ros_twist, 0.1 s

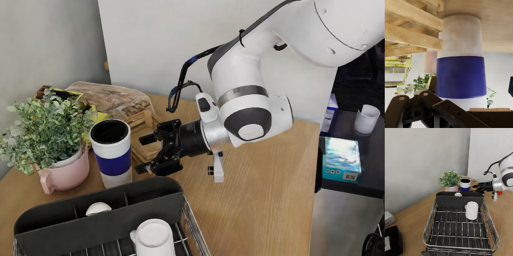R 757 -108 98, 90 23 -38, -24 97 0, 88. Camera 477 502 736, 19 -74 -64, -97 -25 0

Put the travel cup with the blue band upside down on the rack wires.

twist: {linear: {x: -0.003, y: -0.001, z: 0.004}, angular: {x: 0.00, y: -0.03, z: 0.02}}
gripper: {position: 0.088}
